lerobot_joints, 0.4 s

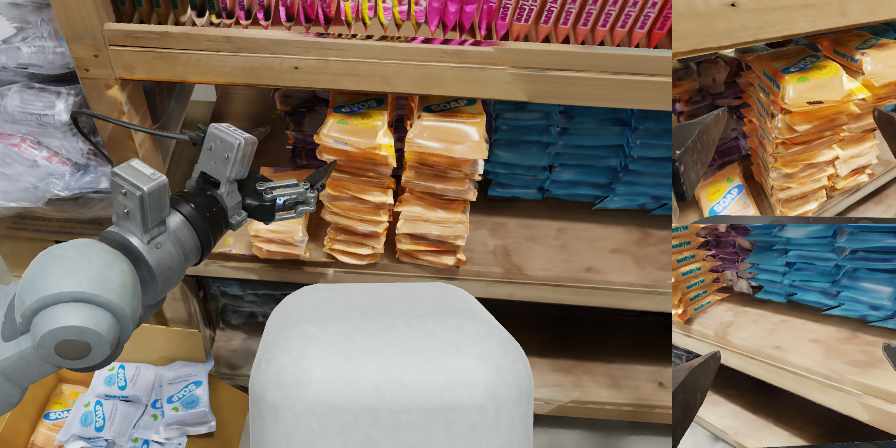R joints -124 54 120 120 66 -35 -56, 303 -440 114, 88 40 -26, 41 -91 -2, 101. L joints 131 15 -150 -140 -144 34 -45, 390 62 294, 79 -58 -18, -59 -81 0, 91. Camera -140 33 800, 64 -1 -77, -2 -100 0
{"right_j1.pos": -124.2, "right_j2.pos": 53.5, "right_j3.pos": 119.9, "right_j4.pos": 120.4, "right_j5.pos": 66.4, "right_j6.pos": -34.9, "right_j7.pos": -56.4, "right_grip.pos": 100, "left_j1.pos": 130.6, "left_j2.pos": 14.7, "left_j3.pos": -150.5, "left_j4.pos": -139.8, "left_j5.pos": -144.3, "left_j6.pos": 33.6, "left_j7.pos": -45.0, "left_grip.pos": 89}

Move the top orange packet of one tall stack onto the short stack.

{"right_j1.pos": -124.2, "right_j2.pos": 53.5, "right_j3.pos": 119.9, "right_j4.pos": 120.4, "right_j5.pos": 66.4, "right_j6.pos": -34.9, "right_j7.pos": -56.4, "right_grip.pos": 100, "left_j1.pos": 124.5, "left_j2.pos": 18.4, "left_j3.pos": -144.6, "left_j4.pos": -138.6, "left_j5.pos": -145.2, "left_j6.pos": 31.6, "left_j7.pos": -46.0, "left_grip.pos": 89}
